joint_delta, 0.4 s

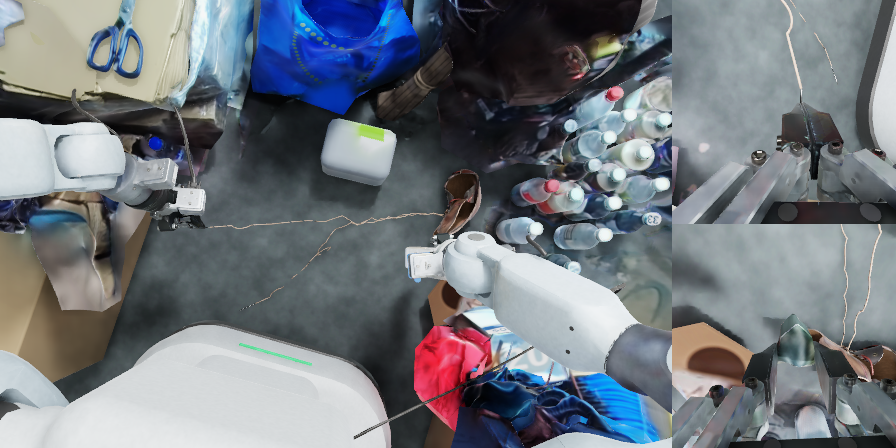R joints -141 -41 57 109 24 -25 -23, 331 -278 175, 6 2 -100, 94 32 7, 27. L joints 121 41 -41 -115 -70 15 28, 259 206 269, -20 -36 -91, -93 -23 30, 1. Camera 277 -67 1203, 6 1 -100, 26 -97 0

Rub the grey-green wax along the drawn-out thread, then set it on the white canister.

R487504495511495492517473 L461480536492521493521499
